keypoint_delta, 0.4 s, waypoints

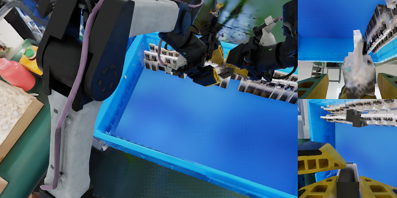R 145 526 353, -62 70 36, 68 71 -21, 23. L 109 535 345, 66 72 -23, 29 4 96, 57. Camera 745, -13 88 45, 99 14 0

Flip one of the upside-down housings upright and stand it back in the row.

R500500500516516495484484505 L508508502498499502503503510
